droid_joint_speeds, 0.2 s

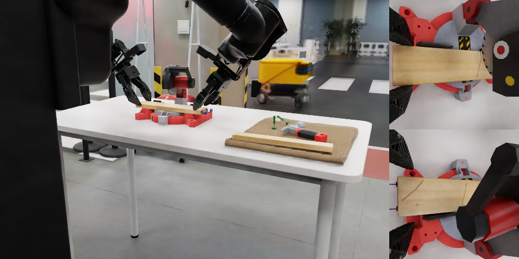R joints -47 -34 57 -83 -6 28 64, 486 -71 53, -2 57 -82, 100 1 -2, 83. L joints -59 50 -75 -81 23 14 -57, 485 168 51, 1 -57 -82, -100 -1 0, 61. Camera -664 -673 349, 85 46 -27, 47 -88 0

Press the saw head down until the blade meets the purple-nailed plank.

[-0.17, -0.13, -0.09, -0.47, -0.08, 0.47, 0.17, 0.17, 0.00, 0.01, 0.00, -0.01, 0.00, 0.02, 0.00, 0.79]
